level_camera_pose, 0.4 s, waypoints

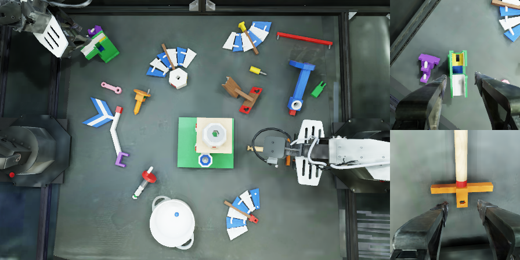R 268 659 0, 3 100 0, 12 0 99, 34. L -288 556 289, 40 87 29, 62 -2 -78, 34. Camera 694, -2 100 9, 100 2 0
R567665250503600500512500599034 L428639322540587529562498422034

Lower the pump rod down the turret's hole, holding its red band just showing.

R567667250502600500511500599033
